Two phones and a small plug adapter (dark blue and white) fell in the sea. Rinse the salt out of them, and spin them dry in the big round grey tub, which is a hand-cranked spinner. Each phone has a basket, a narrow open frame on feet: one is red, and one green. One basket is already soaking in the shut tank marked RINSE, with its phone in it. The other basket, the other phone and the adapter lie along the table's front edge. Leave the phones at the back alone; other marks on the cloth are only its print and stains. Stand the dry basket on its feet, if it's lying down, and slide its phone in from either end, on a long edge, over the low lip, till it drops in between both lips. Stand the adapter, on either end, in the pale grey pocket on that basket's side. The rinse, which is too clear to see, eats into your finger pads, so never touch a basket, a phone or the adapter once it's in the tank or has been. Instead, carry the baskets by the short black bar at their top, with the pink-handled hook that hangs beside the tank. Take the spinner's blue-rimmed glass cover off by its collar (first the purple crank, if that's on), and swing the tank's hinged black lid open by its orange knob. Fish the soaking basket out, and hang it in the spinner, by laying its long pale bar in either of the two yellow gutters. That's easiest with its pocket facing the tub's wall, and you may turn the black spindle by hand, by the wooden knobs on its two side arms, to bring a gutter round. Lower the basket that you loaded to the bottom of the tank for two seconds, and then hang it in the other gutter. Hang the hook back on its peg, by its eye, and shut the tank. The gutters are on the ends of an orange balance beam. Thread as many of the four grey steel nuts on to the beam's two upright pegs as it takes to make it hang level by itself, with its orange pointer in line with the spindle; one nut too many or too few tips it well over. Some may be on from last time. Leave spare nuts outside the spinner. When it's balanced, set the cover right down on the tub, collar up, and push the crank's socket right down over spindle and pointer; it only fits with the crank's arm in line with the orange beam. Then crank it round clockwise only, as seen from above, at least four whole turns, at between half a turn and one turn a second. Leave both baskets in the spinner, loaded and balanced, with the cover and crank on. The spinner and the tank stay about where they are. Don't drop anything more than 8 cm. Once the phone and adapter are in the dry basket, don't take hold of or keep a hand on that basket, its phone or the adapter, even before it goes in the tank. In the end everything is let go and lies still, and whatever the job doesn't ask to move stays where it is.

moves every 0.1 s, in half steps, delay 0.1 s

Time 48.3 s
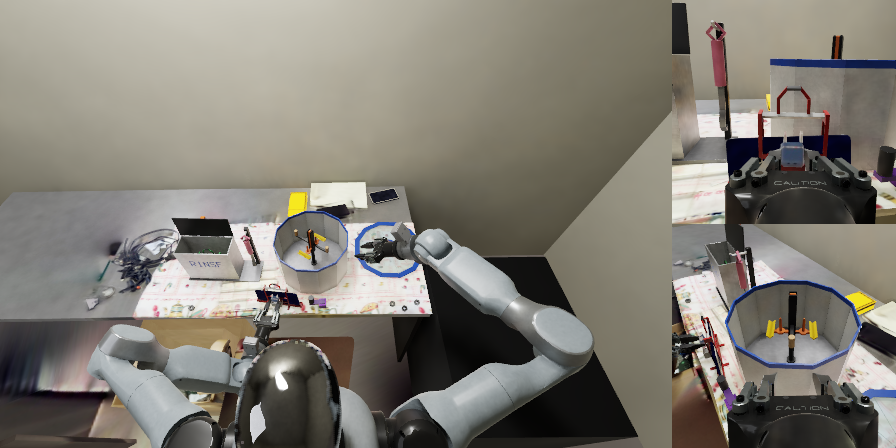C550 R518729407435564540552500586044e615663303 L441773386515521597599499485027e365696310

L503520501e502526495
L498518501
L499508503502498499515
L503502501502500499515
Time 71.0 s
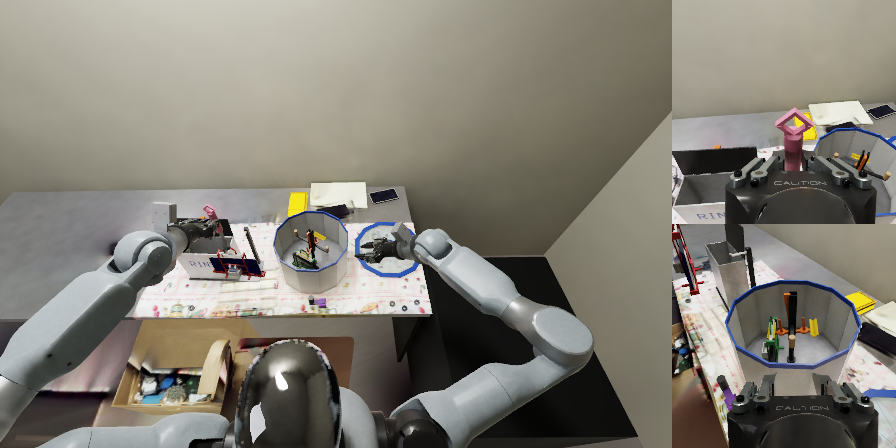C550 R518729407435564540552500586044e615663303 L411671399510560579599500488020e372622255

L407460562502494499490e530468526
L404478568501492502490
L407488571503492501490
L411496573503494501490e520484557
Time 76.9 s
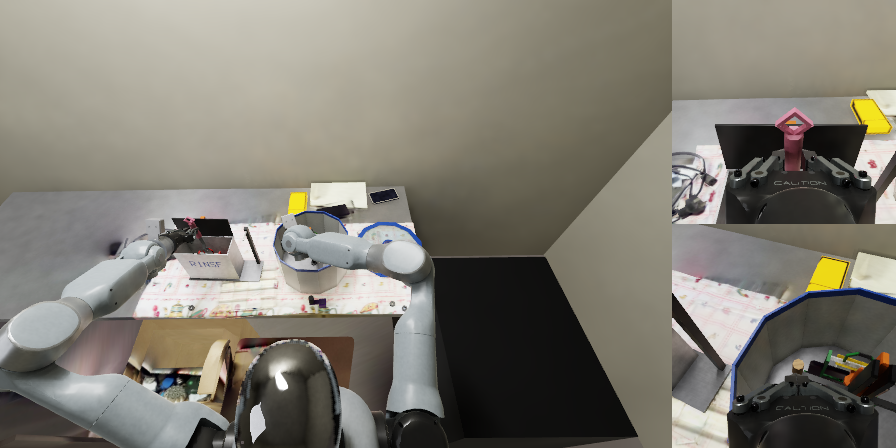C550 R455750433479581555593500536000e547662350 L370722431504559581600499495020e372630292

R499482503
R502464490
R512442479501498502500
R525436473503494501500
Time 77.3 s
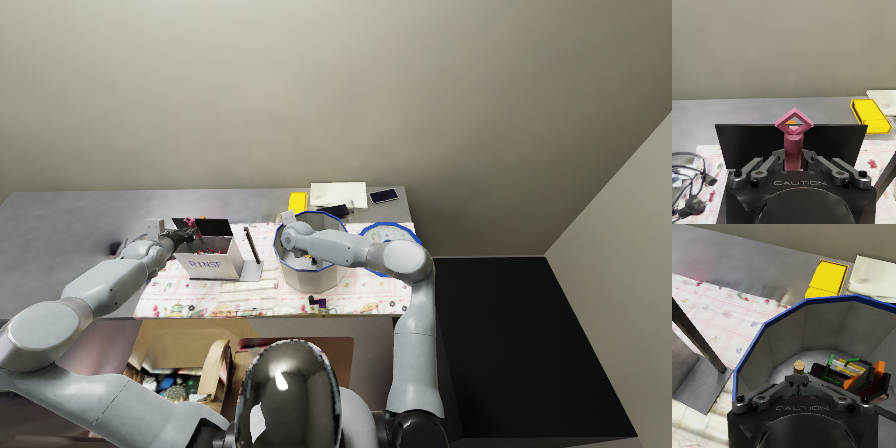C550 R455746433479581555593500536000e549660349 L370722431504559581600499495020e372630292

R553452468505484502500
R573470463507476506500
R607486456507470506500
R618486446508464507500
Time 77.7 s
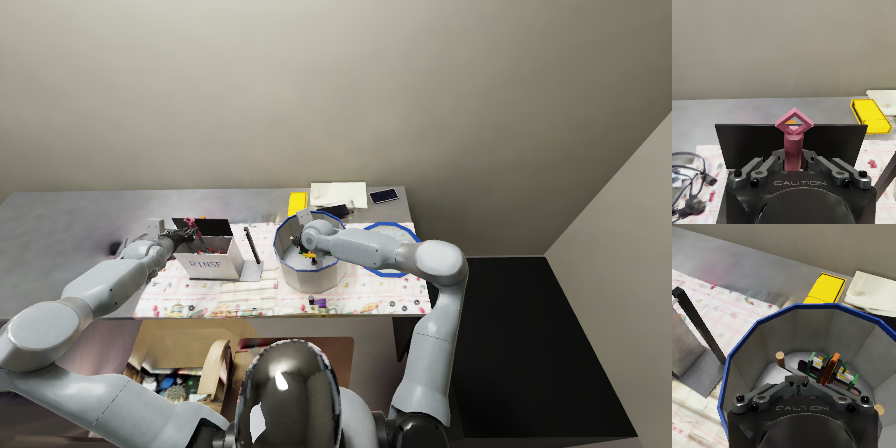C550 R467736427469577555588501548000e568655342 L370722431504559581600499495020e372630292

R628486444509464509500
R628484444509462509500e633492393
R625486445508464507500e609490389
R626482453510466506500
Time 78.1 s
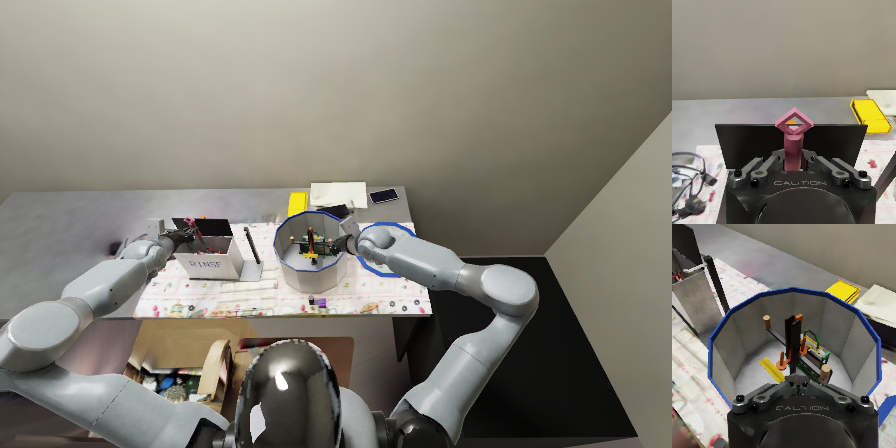C550 R493733417449571549571502571000e597656324 L370722431504559581600499495020e372630292

R607484460508472507500
R593486472506478508500
R562488482504484505500
R549492492504490503500
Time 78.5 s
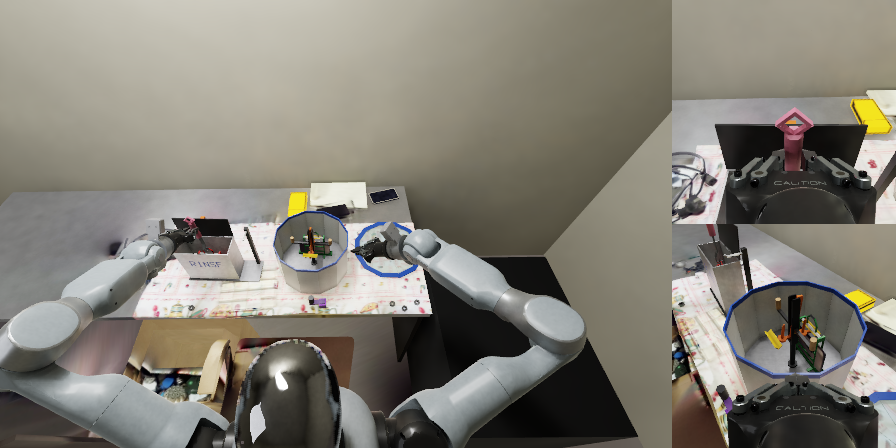C550 R513730408437566541555501584000e611659307 L370722431504559581600499495020e372630292

R520494495504494503500
R512498503
Re496490502
Re496490502
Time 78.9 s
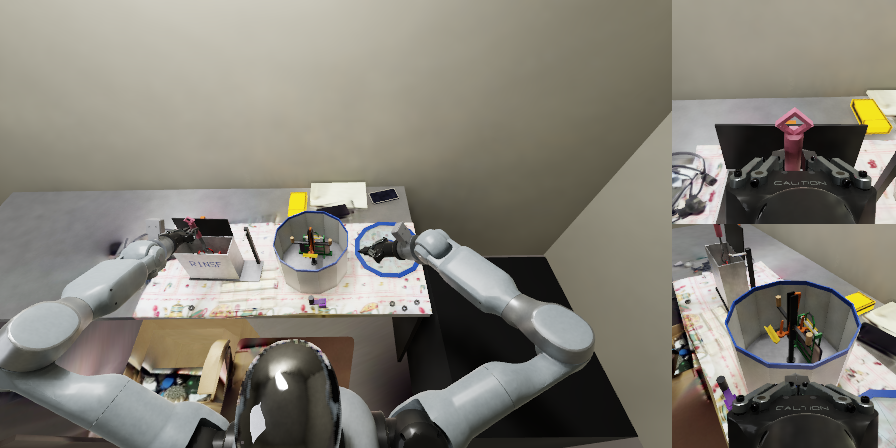C550 R518729408434564540552500586000e614660303 L370722431504559581600499495020e372630292

hold
hold
hold
L500488500
L500474500
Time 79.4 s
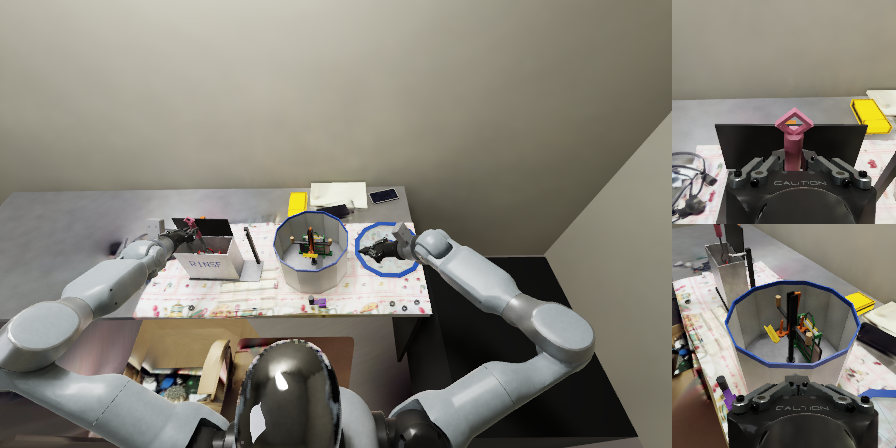C550 R518729408434564540552500586000e613659303 L370722431504559580600499495020e372630292

L501450502
L502438504
L502408508
L500392509
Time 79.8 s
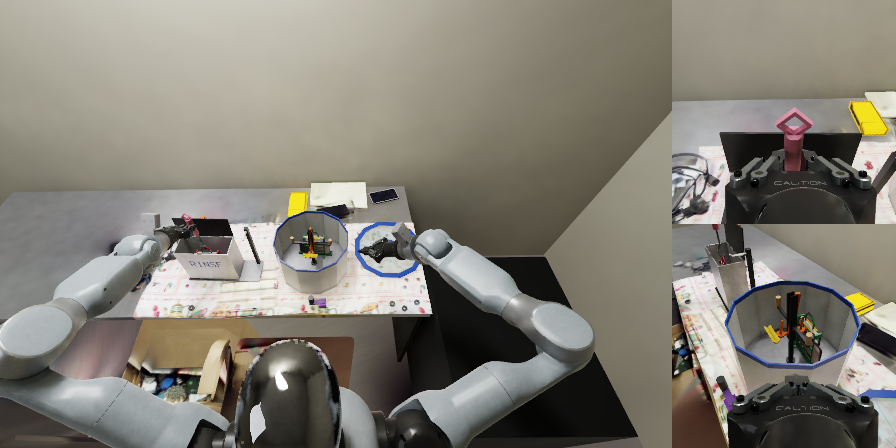C550 R518729408434564540552500586000e613659303 L370714429505561579600499495020e373627288

L501378511
L502378508e508478470
L502376508e509480472
L500374509507500501490
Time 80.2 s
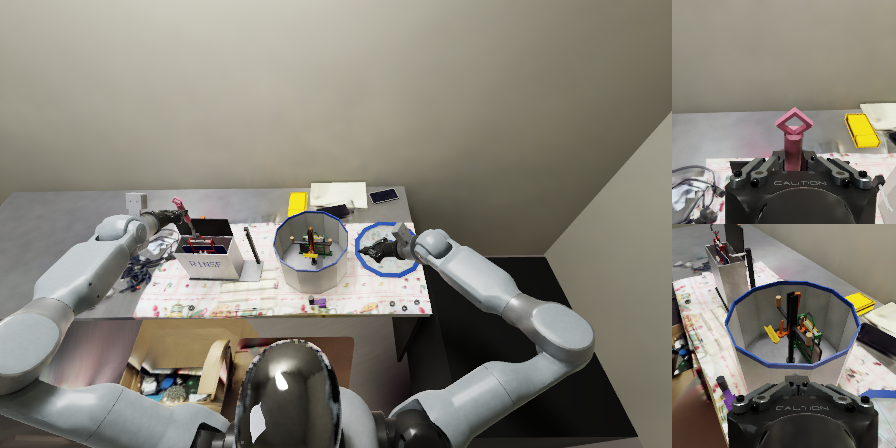C550 R518729408434564540552500586000e613659303 L370694430504561579600499495020e375622283

L501378506
L503380507
L503400501
L501420493e533468486
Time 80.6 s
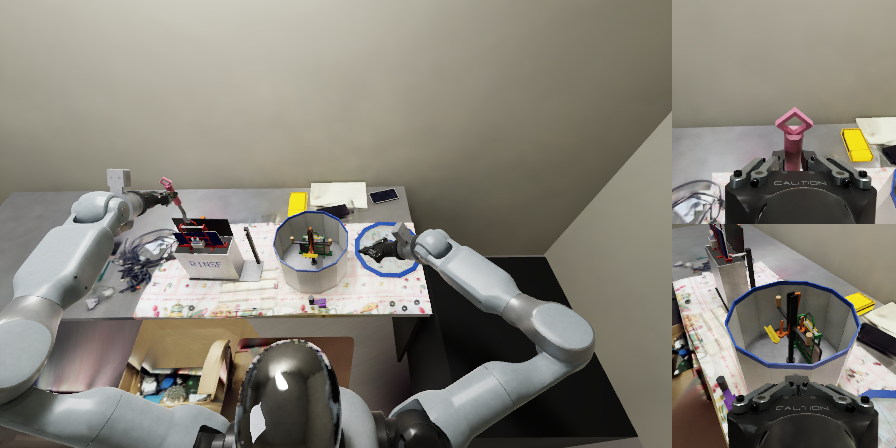C550 R518729408434564540552500586000e613659303 L370673430504560580600500495020e379617279

L506454462e529468462
L506474437
L528492433500502500490
L550500441
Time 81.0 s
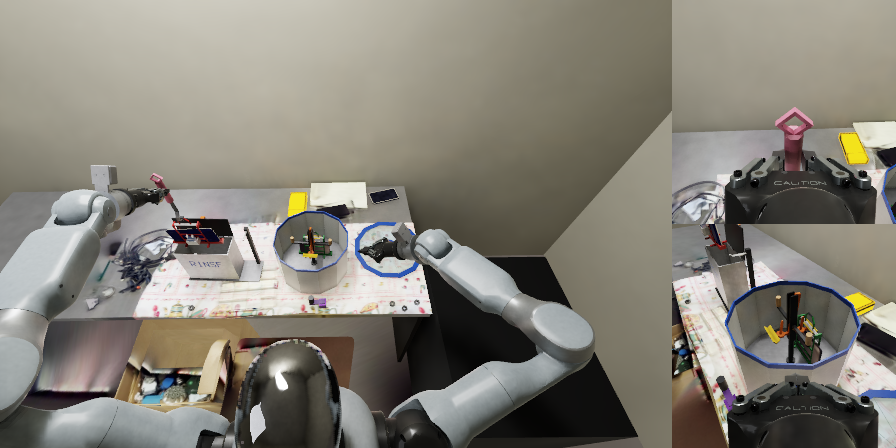C550 R518729408434564540552500586000e613659303 L371665421504559581600500495020e383612271

L583498461e541468461
L604496477e558460477
L618496482
L618494484
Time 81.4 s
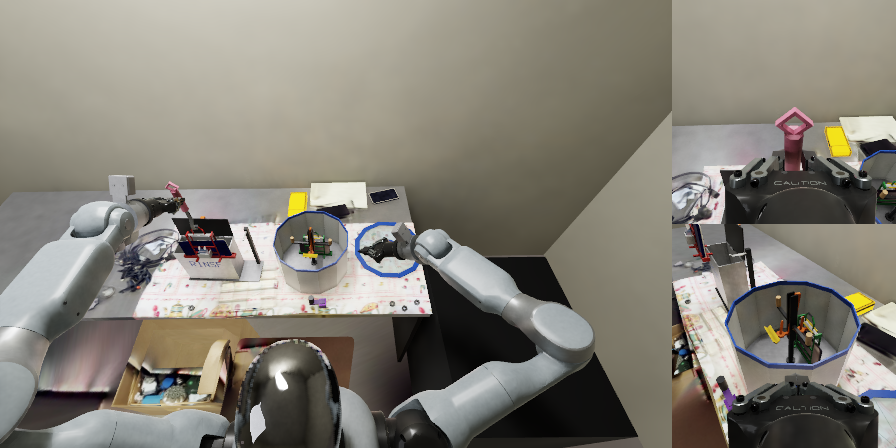C550 R518729408434564540552500586000e613659303 L385666414504559580600499495020e388608263

L621492485
L621494485503504501490
L620496483e523488493
L620494483e517492499
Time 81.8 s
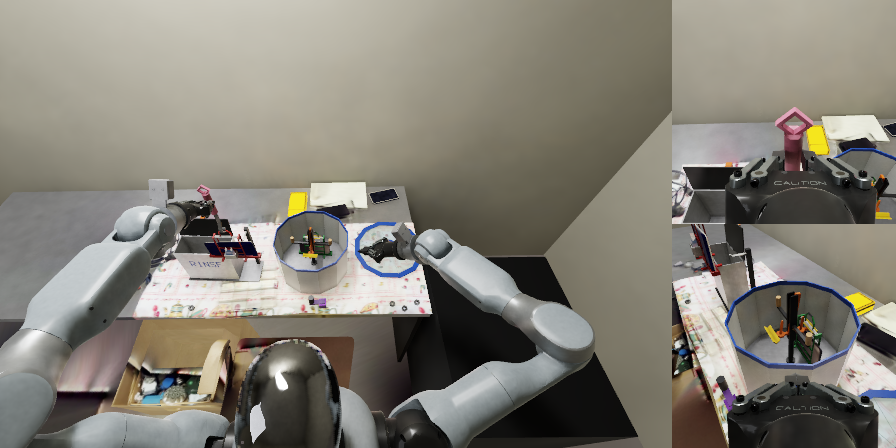C550 R518729408434564540552500586000e613659303 L411666410505559580600499495020e398602261

L622490486
L620492487
L618496497501504502490e405554574
L626496504501506497490
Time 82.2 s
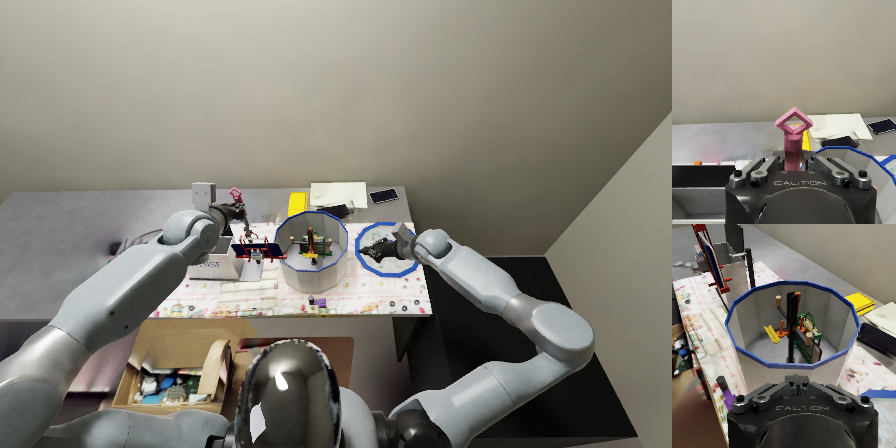C550 R518729408434564540552500586000e613659303 L434667407503559580600501495020e397604266

L626490518503506496490
L623484526503504496490e486552629
L610488532e514538617
L606486536
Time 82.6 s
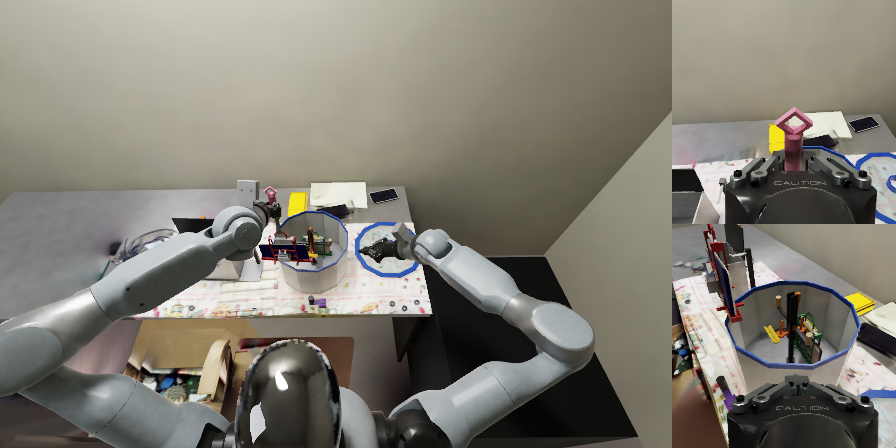C550 R518729408434564540552500586000e613659303 L457668410505560580600501493020e386615290

L581490530504504498490
L557496522
L527508514e500528542
L513518505e483542543
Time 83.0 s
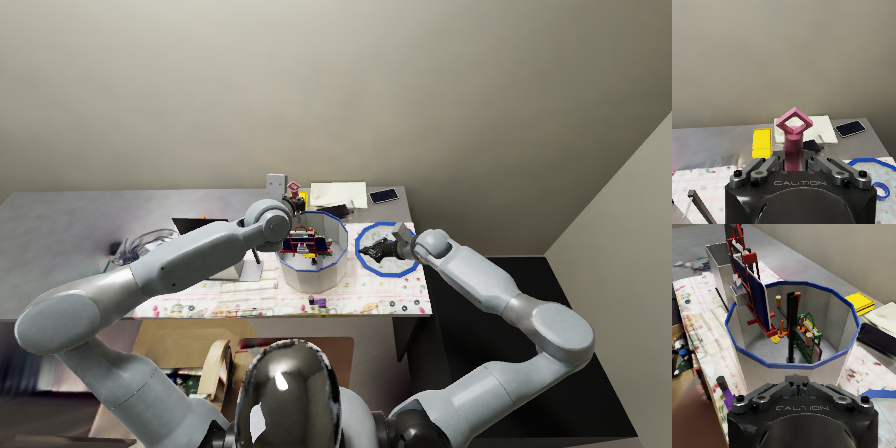C550 R518729408434564540552500586000e613659303 L471669415506559580600501491020e393618302

L503514501
L506496499
L505488502
L503490501
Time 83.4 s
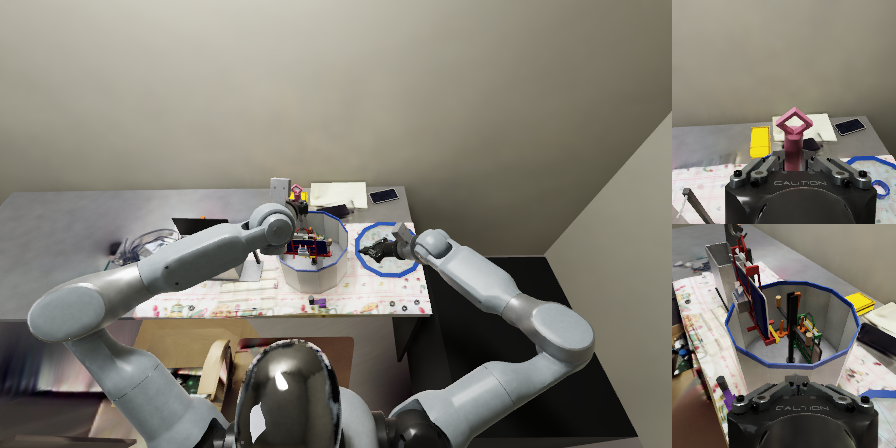C550 R518729408434564540552500586000e613659303 L472672416507560580600500491020e391622307

L503490501
L503490501
L503490501
L503490501
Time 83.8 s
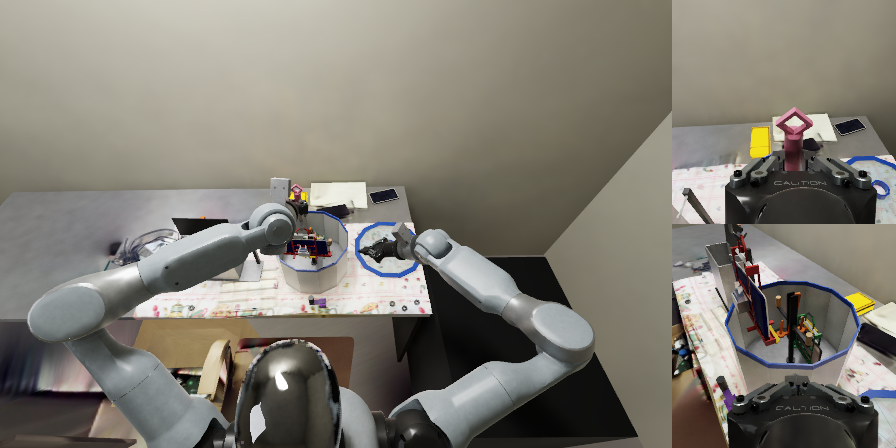C550 R518729408434564540552500586000e613659303 L472672416507560580600500491020e391622307

L501492502
L501494502
L501496502
hold
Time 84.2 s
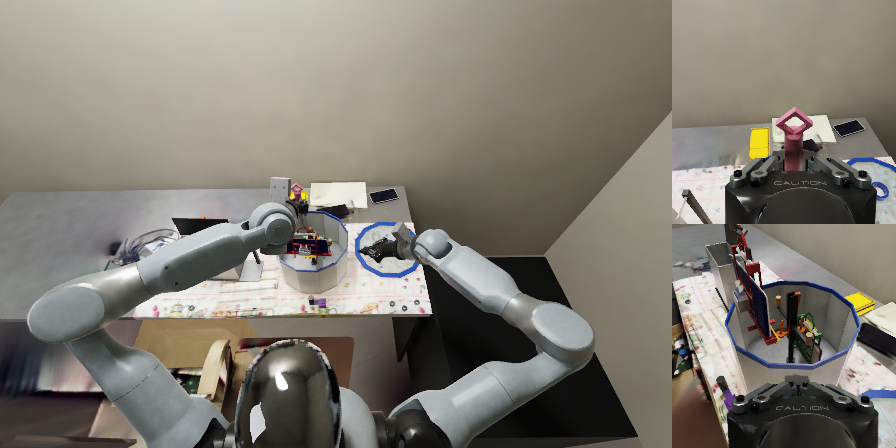C550 R518729408434564540552500586000e613659303 L472671416507559580600500491020e391622307

hold
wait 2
L502518499
L502534499
L500556496e483538530
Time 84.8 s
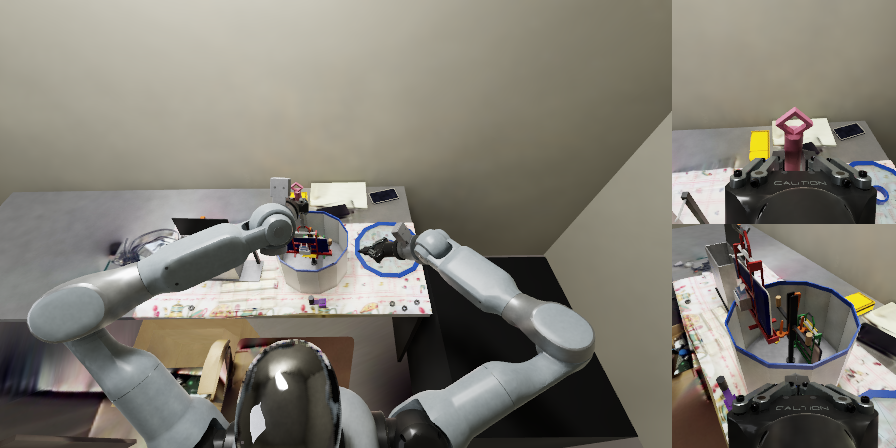C550 R518729408434564540552500586000e613659303 L473671416507558581600500492020e391623308

L498562496e480548536
L502568495
L503570496
L499578498
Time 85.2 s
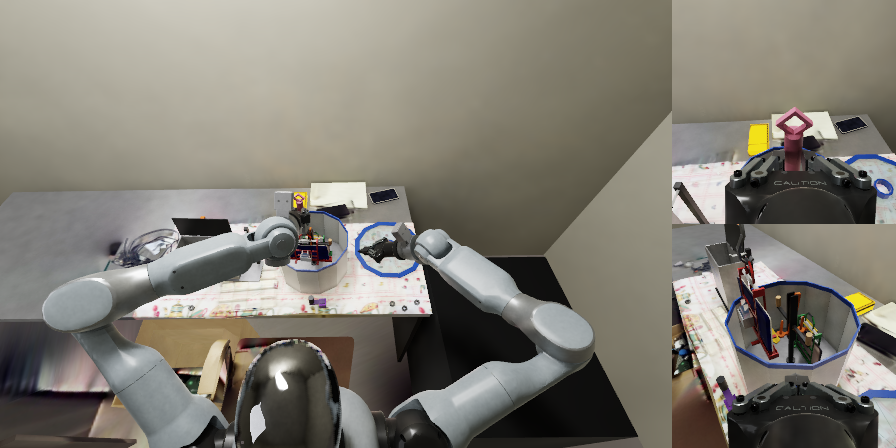C550 R518729408434564540552500586000e613659303 L473683416507558581600500492020e388630313

L497580499e488546530
L498580501e489552534
L501580502
L501576502
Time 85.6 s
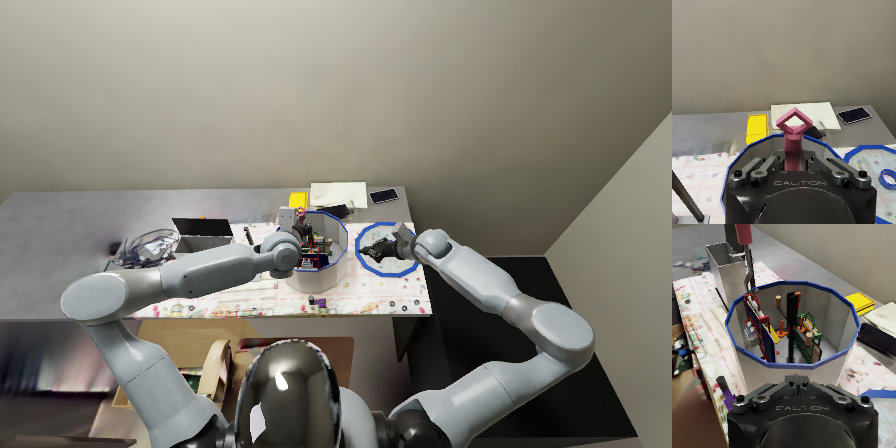C550 R518729408434564540552500586000e613659303 L472698417507558581600500492020e387638319

L501580502
L503570505
L503556507
L503532516
